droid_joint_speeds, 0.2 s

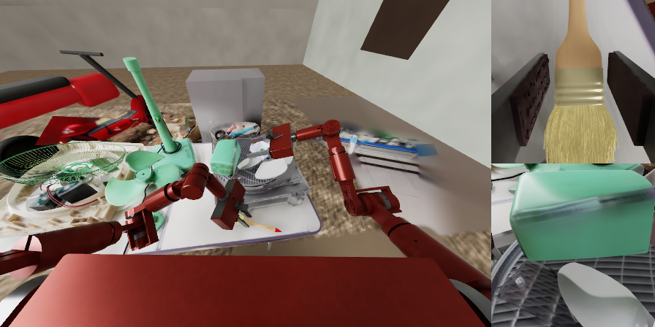R joints 157 -89 -100 -54 69 88 -55, 576 -23 222, 16 88 -44, 98 -17 0, 94. L joints -122 -97 156 -105 -44 94 21, 334 -4 36, -14 -48 -87, -96 27 1, 35. Torso joints 589. Base. Head 0 46. Camera 111 2 609, 69 0 -72, 1 -100 0

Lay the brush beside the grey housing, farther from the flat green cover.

[0.00, 0.00, 0.00, 0.00, 0.00, 0.00, 0.00, 0.00, 0.11, 0.05, 0.04, 0.08, 0.10, -0.13, 0.10, 1.00, 0.000, 0.000, 0.000, 0.00, 0.00, 0.00]
